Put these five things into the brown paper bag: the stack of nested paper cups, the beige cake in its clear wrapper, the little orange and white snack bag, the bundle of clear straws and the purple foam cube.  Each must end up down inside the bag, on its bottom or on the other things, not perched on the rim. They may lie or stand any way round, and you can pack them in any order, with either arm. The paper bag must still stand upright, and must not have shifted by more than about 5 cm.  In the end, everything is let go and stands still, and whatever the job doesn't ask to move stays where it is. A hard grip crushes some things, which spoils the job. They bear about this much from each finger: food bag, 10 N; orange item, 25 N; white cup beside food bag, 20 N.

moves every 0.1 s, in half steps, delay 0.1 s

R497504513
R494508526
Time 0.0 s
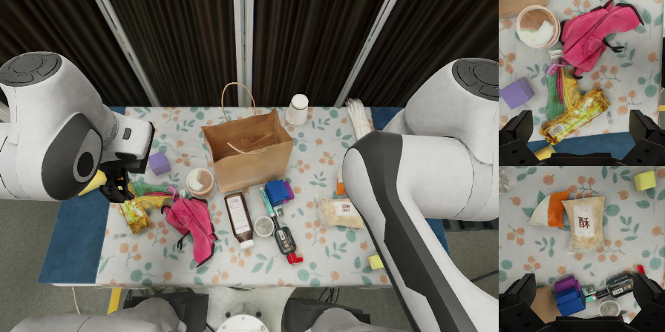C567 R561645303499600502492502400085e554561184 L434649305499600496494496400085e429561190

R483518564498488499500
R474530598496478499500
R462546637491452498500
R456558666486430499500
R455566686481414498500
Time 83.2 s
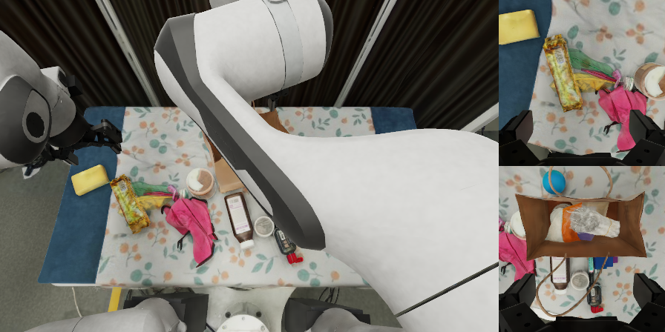C567 R498623330500600500596500529085e548554220 L414644316500600500596500529085e435558200

done
